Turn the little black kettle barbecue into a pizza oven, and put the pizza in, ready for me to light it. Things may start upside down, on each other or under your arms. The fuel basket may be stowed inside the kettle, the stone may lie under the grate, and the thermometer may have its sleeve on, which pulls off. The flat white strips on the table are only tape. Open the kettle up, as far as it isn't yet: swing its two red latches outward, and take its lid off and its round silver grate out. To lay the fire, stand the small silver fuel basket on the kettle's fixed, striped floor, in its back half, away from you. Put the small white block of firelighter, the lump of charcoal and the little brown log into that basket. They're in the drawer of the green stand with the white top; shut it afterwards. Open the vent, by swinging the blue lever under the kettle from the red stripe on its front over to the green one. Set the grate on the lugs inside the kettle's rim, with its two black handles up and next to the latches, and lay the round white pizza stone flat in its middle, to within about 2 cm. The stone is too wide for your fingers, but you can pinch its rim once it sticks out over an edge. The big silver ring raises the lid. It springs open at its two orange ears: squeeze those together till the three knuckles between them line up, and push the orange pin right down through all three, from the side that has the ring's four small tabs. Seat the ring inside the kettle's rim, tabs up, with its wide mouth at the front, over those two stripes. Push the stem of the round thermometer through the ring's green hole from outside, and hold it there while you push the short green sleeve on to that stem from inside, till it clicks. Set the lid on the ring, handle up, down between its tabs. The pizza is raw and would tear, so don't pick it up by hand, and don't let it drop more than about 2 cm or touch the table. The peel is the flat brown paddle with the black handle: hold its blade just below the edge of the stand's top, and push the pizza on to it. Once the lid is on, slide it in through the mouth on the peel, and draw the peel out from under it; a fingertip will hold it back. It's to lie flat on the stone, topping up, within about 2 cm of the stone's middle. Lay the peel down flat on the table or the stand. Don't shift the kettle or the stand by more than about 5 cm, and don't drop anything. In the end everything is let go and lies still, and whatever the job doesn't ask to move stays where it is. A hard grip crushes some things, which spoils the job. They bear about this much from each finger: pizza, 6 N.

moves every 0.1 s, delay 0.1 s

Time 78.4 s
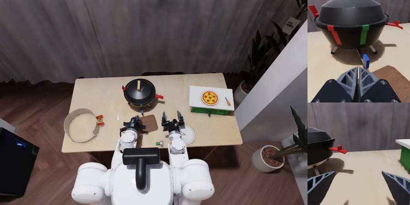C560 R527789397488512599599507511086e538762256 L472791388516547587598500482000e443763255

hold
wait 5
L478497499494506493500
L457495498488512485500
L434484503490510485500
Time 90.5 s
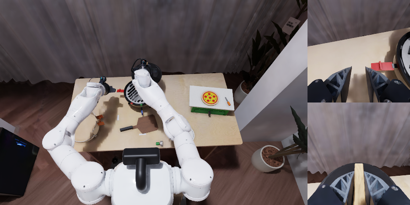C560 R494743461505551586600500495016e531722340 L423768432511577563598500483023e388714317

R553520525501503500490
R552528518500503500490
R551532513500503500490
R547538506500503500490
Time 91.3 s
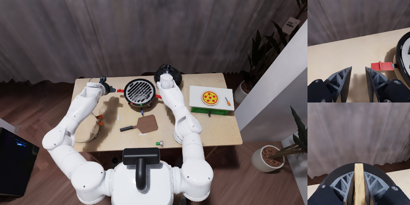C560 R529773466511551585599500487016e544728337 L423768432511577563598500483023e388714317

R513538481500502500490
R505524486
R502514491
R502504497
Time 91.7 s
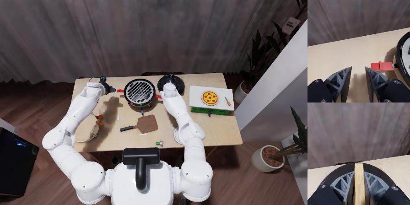C560 R531783461512551585599499486016e547734333 L423768432511577563598500483023e388714317

hold
R499497501
R499497501
R500497501
R500498501
R500498501
R500498501
R500498501
R500498501
R500498501
hold
R500510501500501500490 L516499503499507500500
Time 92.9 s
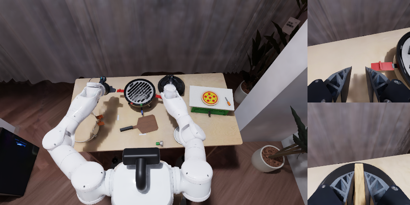C560 R532783460512551585599500486016e547734333 L423768432511577563598500483023e389714318

R500522500500503499490 L531499505499514500500
R499519499499503499490 L524498504499510500500
R499507500499501499514 L521499504499510501500
R501500501500500499513 L529498505500515501500
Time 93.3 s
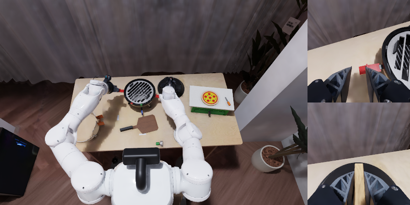C560 R532788461515551585599499483022e544734334 L435768434523578558593500463023e392711322

R500500500500500500511 L524498504500511500500e509486512
L519498504500509500500e509486511
L521498504500510501500
R501502499 L524498505500511500500
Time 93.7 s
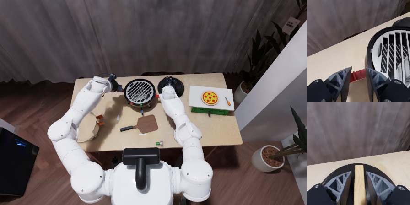C560 R531788461515550585599499483027e543734334 L444768435532578554586499449023e396707327

R501502499 L513499503500506500500
L508499503501504500500
L511499502501505500500
L512499502500506500500
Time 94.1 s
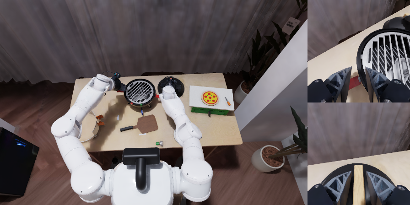C560 R532788461515550585599499483027e544734334 L449767436536577552582499443023e399706329

L509499502500505500500
L507499503501503500500
L507500502501503500500
L508500501500504500500e506493505
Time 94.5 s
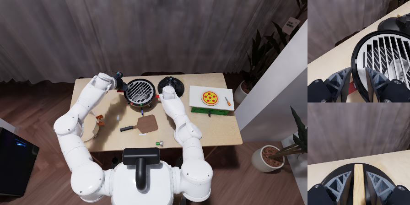C560 R532788461515551585599499483027e544734334 L452767437539577550579500439023e401705331

L507499502500504500500e506493505
L505498502
hold
hold
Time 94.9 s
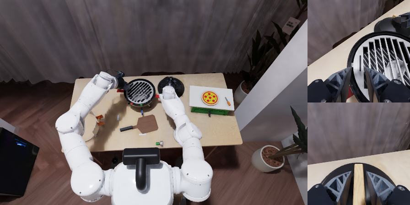C560 R532789461515551585599499483027e545735333 L454767437541577549577499436023e403704333

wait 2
R498494490 L504507505
R496489482 L507513508501500501500
R494488481 L508515507
R494492489 L504510503
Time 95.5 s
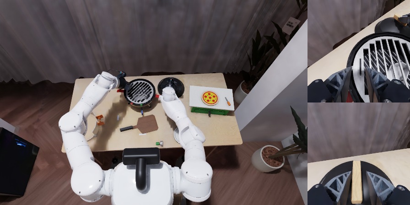C560 R531786455516551585599498483027e549738330 L456770440540577549577501436023e406705334

R496494491 L502508503
R497494491 L503508503
R497494491 L504508503
R498494492 L503507502
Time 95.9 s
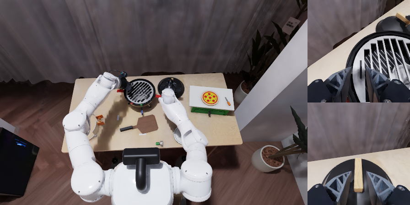C560 R530783451515551585599499483027e553741326 L458772442540577550577501436023e410706336

R498495493 L502506502
R498496494 L502506501
R498496494 L503506501
R499495494 L502506501
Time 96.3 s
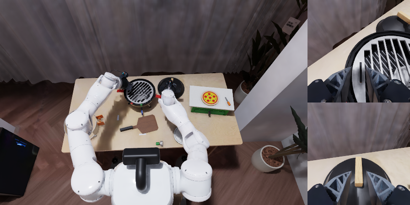C560 R529782449515551585599499483027e554742325 L458774443540577550577501436023e412707336

R499497496 L501505501
R500499498 L500503500500500500477
R500500500 L500502499500500500477
L500502499500500500489
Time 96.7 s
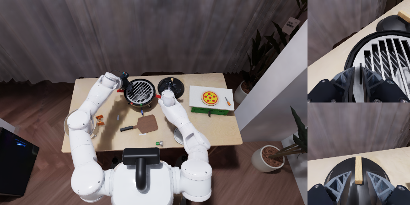C560 R529781448515551585599499483027e555743324 L459775443540577550577501436004e413707337

hold
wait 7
R494484497493491497500 L497476500499497500497
R488469494486483494500 L495452500499494500497
R479458494487479494500 L479440502500489500497
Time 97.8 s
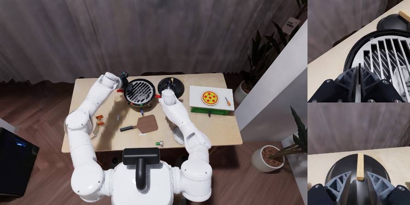C560 R527777446508560580600493496027e557740326 L457769442537579550580500440004e409705335

R471464490487478494500 L466446500500485500497
R464474485488477494500 L449468497500484500497
R460478484489477495500 L445482496500486499497
R457487482489476496491e512457521 L440498494500487500497
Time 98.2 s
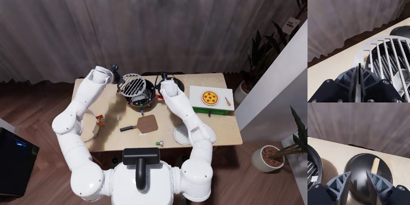C560 R513767439489574566595488530027e562729332 L438756440525580555591501458004e399701330

R457490482489476496491e513445524 L440505494500488500497
R464499483491476495494 L442513494500489499497
R464505483492475496500 L443516495501489499497
R470516484491475498500 L444522495501489499497
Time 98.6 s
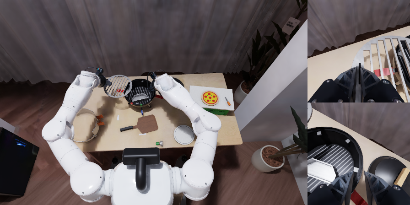C560 R495766431470583547577492563020e562713340 L414761437515580559597501474004e390703323

R474519487492475499500e485465514 L445525495501489499497
R488523493494480499500e484473511 L448531495501488499497
R496523497496483498500 L451534495501488499497
R501519498497489499500 L457541495501488499497
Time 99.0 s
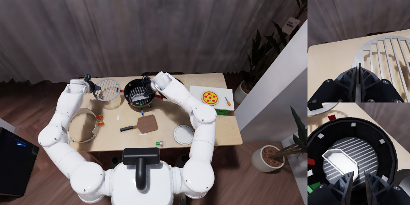C560 R486774426457586527553499585020e557704344 L392774434505579561599501490004e387708318

R500512499498493499500 L460544496501487500497
R501506500499497500500 L474545497501489499497
R501502500 L486541499502490499497
L495528500501493499497
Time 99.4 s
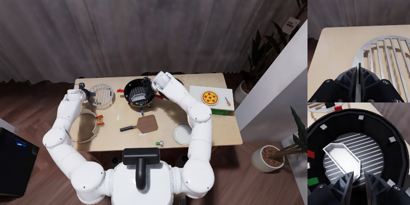C560 R486777426456587523548500588020e553703345 L380792432495578563600501507004e389714318

L499517501501496499497
L500504504
L501500502
L502496503
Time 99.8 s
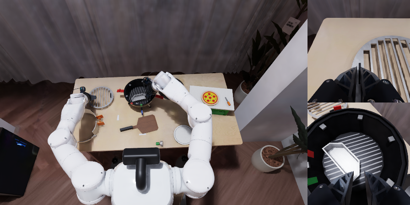C560 R486777426456587523548500588020e553703345 L379797432493578563599501510004e391718319

L502496503
L502496503
L502496503
L501496503
L501496502
L501496502
L501497503
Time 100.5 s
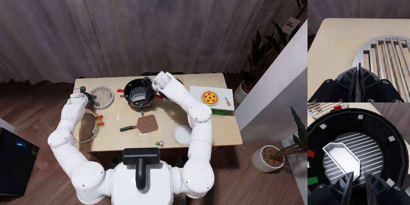C560 R486777426456587523548501588020e553703345 L379797432493577563599501510004e391718319

L501497502
L501497502
L502497502
L501497502
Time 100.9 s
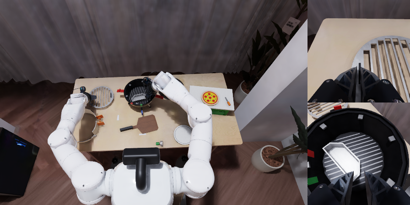C560 R486777426456587523548501588020e552703345 L379797432493577563599501510004e392718319

L501497502
L501497502
R496507502 L501507502
R494513504 L500515502
R494516504500501499500 L501519500
R497511504 L501514499
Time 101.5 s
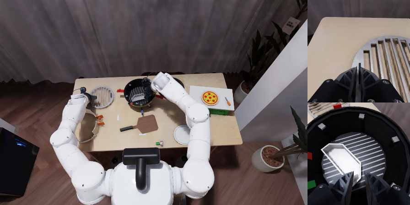C560 R483781427456587523548501588020e549705345 L379802433493577563599500511004e394720320

R497509504 L501507500500501500517
R497508504 L501503500500501499517
R497508503 L500501500499500500513
R497507502
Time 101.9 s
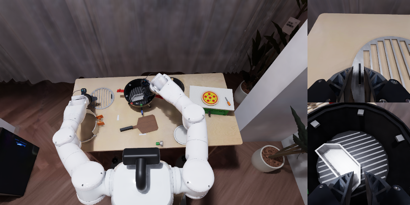C560 R482784428456587523549501587020e546707345 L379803433494577563599500510020e395720321

R498507503
R498507503
R498506503
R500503501501500500481
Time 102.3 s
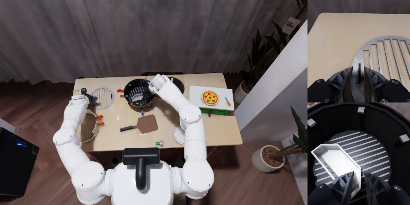C560 R481786429456587524549501587014e543708345 L379803433494577563599500510020e395720321

R501501501501500500481
R501500501500500500491
hold
hold
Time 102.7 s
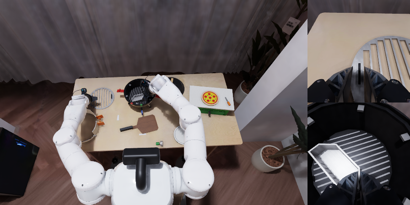C560 R481787429456587524549501587003e543708345 L379803433494577563599500510020e395720321

hold
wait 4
R501492504500508499498 L501487489
R502484507499517499498 L502475479
R499486509499522500498 L501476481
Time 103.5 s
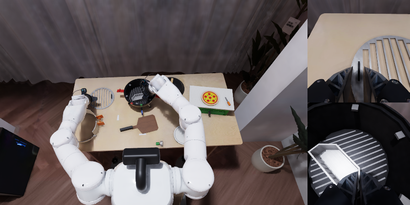C560 R483785430462588528559500580003e543709345 L379798429492578563599501511020e391719317

R498492510500525500498 L503485487
R498499507499526501498 L503494493
R496499507500526502498 L500498497
R497500507501522503498
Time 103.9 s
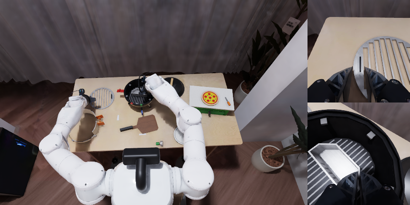C560 R484783436478588543587498550003e540713344 L380794426493577563599501510020e385716311

R497501505501518503498e489505499
R500500504500513502498e493498501
R501498503501508500498
R500497503501504500498
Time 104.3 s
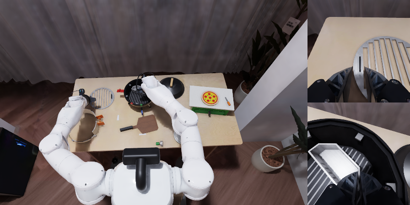C560 R484783437484587547594499534003e537715343 L380794426493577563599500510020e384716311

R498499500
R498500500
hold
hold
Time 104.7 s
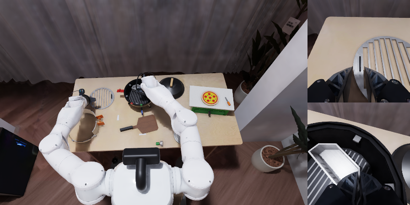C560 R483783437484587547594500534003e537715343 L380794426493577563599500510020e384716311

hold
hold
R499502500
R500505500499500500498
R500507500498500500498
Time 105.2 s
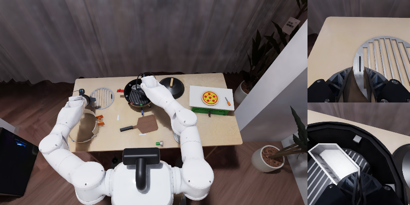C560 R483784437483587546594500534003e536715343 L380794426493577563599500510020e384716311

R501508500
R501507501498500500498
R501505500e494494502
R502501501500500500515
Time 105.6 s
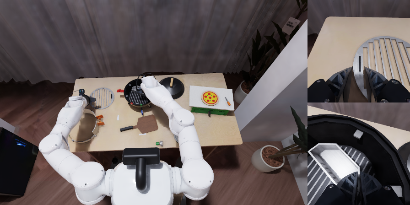C560 R483787437482588544594502534003e533715343 L380794426493577563599500510020e384716311

R503500501501500499515
R501500500500500499512
hold
hold
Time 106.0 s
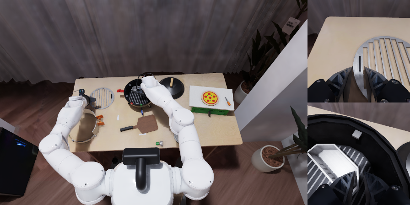C560 R483787437483588544594501534016e534714344 L380794426493577563599500510020e384716311

hold
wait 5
R504480490
R507460480
R514450479501503502500
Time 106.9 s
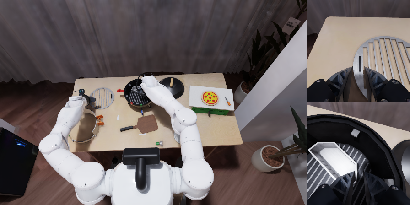C560 R487779434486589544594499533016e541713343 L380794426493577563599500510020e384716311

R519451479500505502500
R538467480500507501500e550489492
R549480479501507501500e557487487
R561492478501506498500
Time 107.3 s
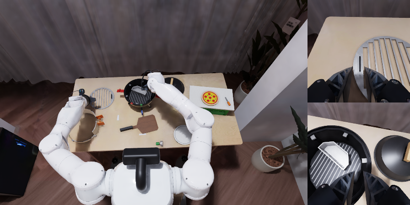C560 R504765425489588545598501522016e564712339 L380794426493577563599500510020e384716311

R558495476501505499500
R558501475500505500500
R558503475500504500500
R558506476500504500511e544490465
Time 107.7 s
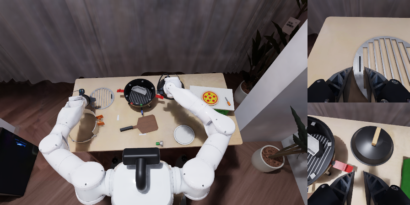C560 R529765416493588546599500515018e584709328 L380794426493577563599500510020e384716311

R558507476501505500511e541488463
R560509476501505499515
R558510476500504500510
R559514475499505500506
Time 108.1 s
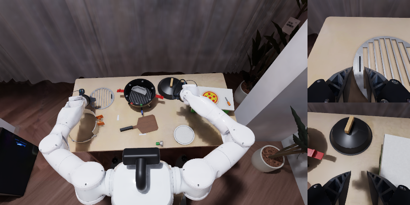C560 R553768408496588548600500509035e598705313 L380794426493577563599500510020e384716311

R559514476500505500500
R558517476500505500500
R558519476500506499500
R556524476500507499500
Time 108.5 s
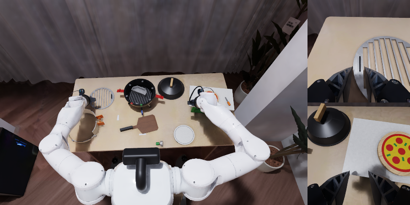C560 R577774400499587549600500501035e606702299 L380794426493577563599500510020e384716311

R554527476500507500500
R544531480500507500500
R535532484500507499500
R518526490499504500500
